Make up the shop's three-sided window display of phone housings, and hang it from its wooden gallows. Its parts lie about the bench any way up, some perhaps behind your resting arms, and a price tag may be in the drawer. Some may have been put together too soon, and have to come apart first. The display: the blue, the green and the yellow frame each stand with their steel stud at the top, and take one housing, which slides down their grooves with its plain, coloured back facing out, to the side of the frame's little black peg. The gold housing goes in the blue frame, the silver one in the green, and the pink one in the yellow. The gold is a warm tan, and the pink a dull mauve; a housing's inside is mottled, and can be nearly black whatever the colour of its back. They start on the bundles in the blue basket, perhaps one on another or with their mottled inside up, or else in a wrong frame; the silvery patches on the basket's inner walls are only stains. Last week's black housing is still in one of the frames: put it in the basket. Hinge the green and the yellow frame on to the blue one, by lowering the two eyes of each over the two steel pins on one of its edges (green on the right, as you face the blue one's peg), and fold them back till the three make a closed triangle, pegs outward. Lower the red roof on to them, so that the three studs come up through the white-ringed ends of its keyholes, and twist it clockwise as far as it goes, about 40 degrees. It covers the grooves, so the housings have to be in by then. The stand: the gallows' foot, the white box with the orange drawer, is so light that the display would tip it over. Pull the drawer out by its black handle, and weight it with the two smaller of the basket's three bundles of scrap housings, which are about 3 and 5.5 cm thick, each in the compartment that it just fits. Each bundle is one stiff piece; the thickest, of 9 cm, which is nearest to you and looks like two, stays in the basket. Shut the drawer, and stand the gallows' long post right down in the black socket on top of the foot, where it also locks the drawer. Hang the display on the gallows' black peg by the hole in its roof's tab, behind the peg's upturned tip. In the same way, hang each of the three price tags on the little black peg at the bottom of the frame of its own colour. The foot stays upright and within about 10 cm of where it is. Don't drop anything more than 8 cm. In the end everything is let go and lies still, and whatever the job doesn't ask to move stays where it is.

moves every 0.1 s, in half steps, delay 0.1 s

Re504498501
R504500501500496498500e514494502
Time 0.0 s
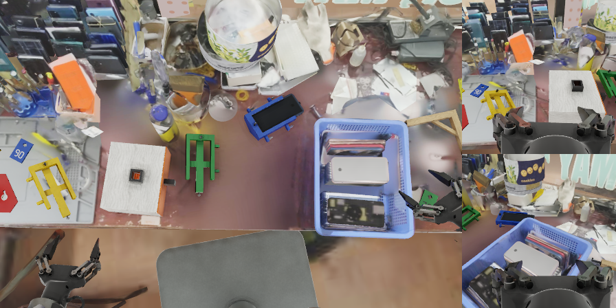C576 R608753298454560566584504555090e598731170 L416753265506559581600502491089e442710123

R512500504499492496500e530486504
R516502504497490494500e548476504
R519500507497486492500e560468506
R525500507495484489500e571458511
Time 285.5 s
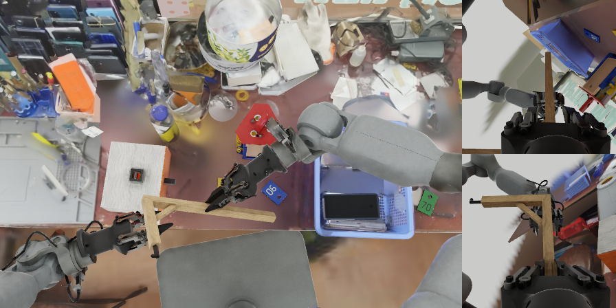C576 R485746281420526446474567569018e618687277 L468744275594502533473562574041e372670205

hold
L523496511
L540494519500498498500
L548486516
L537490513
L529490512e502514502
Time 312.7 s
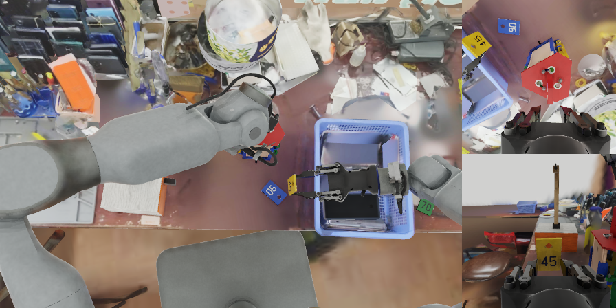C576 R538764296403524496496503600039e643678245 L521741335521592533418499558033e427641274

L497536494
L499530494
L501522496
L500518498
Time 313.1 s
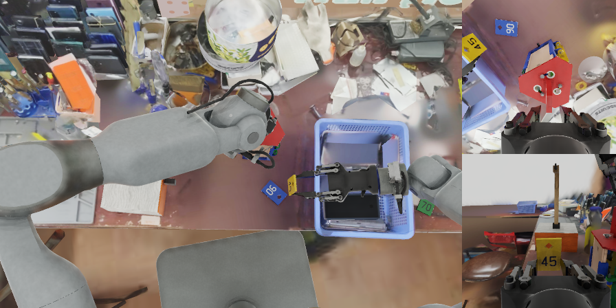C576 R538764296403524496496503600039e643678245 L520746334521592533418498558033e427644274

L500516498
L500516498e506500503
L500516498e506498503
L498514500
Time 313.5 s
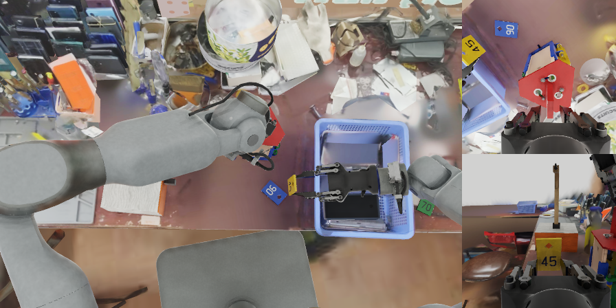C576 R538764296403524496496503600039e643678246 L520749334522592532418499558033e428645275

L500510502
L500506498
L501506496
L500504498500502500468
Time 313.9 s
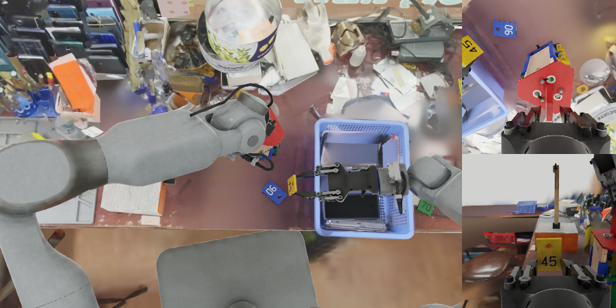C576 R538764296403524496496503600039e643678246 L520751334521592533418498557033e429645275

L500504498500502500468
L501504496498500500480
L499504496498500500492
L498502498500500500492
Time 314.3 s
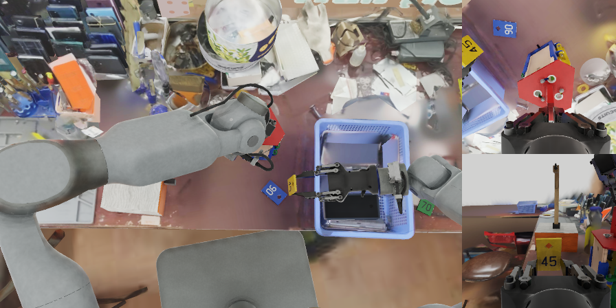C576 R538764296403524496496503600039e643678246 L520751334522592533418499558010e428645275

L498502498500500500492
L499504496
L499504496
L498504498
L498504498
L498504498
L499504496
L498504498
L498502498
L498502498
L498504498
L498504498
L498502498
L498502498
L498486498
L498468498
L499446494500508500492
L499430494502516500492
L496442487504526499492
